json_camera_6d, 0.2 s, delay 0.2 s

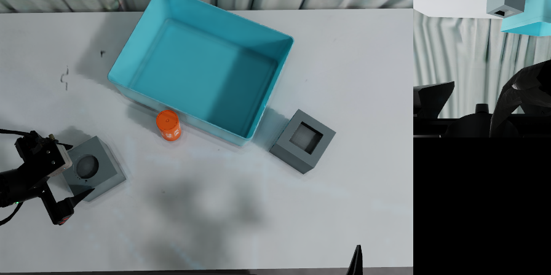R 258 162 476, 6 -94 35, -100 -4 6, 97. L -251 63 675, 60 -17 78, -51 -83 21, 96. Camera 763, 0 -26 -96
{"right": {"position": [0.258, 0.162, 0.476], "rotation": [0.041, 0.351, 0.936, -0.998, -0.039, 0.058], "gripper": 0.097}, "left": {"position": [-0.251, 0.063, 0.675], "rotation": [-0.613, 0.527, 0.589, -0.510, -0.833, 0.215], "gripper": 0.096}}

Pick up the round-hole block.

{"right": {"position": [0.258, 0.162, 0.476], "rotation": [0.041, 0.351, 0.936, -0.998, -0.039, 0.058], "gripper": 0.097}, "left": {"position": [-0.251, 0.067, 0.689], "rotation": [-0.605, 0.539, 0.585, -0.517, -0.825, 0.226], "gripper": 0.097}}
